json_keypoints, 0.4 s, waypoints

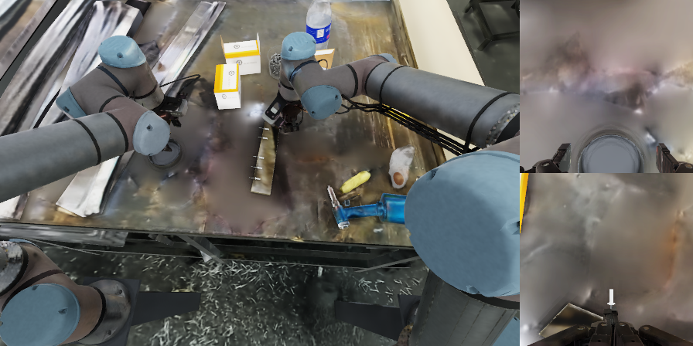R 560 -50 75, -1 2 -100, -96 -28 0, 1. L 482 305 119, 0 0 -100, -99 13 0, 88. Camera 65 -6 757, 43 5 -90, 5 -100 -3
{"right": {"points": [560.5, -53.0, 195.3, 569.8, -47.5, 75.3, 549.7, -53.3, 75.3]}, "left": {"points": [482.9, 305.2, 238.7, 429.1, 312.2, 118.9, 535.8, 298.5, 118.4]}}

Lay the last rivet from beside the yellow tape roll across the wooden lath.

{"right": {"points": [524.7, 49.6, 183.2, 535.0, 51.3, 63.3, 515.2, 53.8, 63.2]}, "left": {"points": [482.3, 310.6, 240.6, 428.8, 317.4, 120.7, 535.5, 303.7, 120.5]}}
